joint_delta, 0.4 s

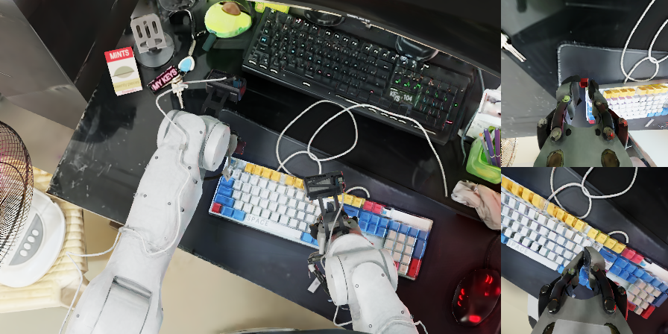R joints -92 -84 72 -104 -89 12 58, 394 -142 46, 56 8 -82, 13 -99 0, 0. L joints 37 -97 -60 -36 67 -2 -60, 550 38 54, 25 -21 -94, -40 -91 10, 13. Camera 194 19 1327, 23 -2 -97, -7 -100 0

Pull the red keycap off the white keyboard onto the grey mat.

R499502501510500499506500 L478480501601502478570487
